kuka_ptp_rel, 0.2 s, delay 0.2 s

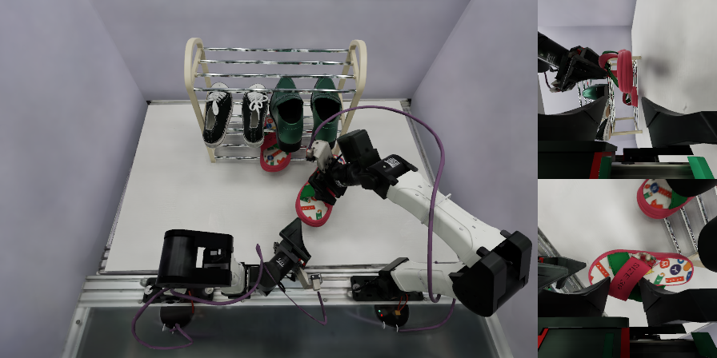R joints 30 74 62 -42 -17 -24, 254 -114 164, 33 54 -78, 86 -51 1, 59. L joints -90 108 22 80 -45 85, 149 -41 109, 71 -70 -8, -6 5 -100, 70. Camera -115 41 855, 50 0 -86, -1 -100 0

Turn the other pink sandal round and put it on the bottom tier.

R: PTP_REL {A1 -0.28, A2 -0.22, A3 -0.33, A4 0.35, A5 -0.27, A6 0.01}
R: GRIP(18.7)
L: GRIP(70.5)
